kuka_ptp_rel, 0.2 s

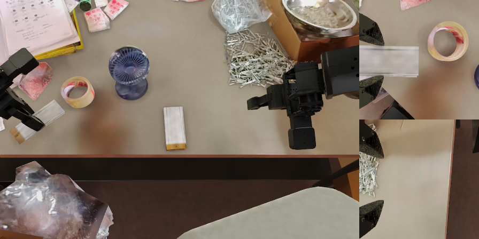R joints -87 -53 94 -99 39 -35 62, 510 -218 121, 34 0 -94, 0 100 0, 77. L joints -101 56 -118 -69 46 43 -52, 531 453 98, 10 -13 -99, -77 -64 1, 57. Camera 135 64 815, 45 -3 -89, -8 -100 0

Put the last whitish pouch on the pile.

L: PTP_REL {A1 -1.48, A2 1.06, A3 0.42, A4 -3.66, A5 1.00, A6 3.52, A7 1.89}
L: GRIP(40.4)
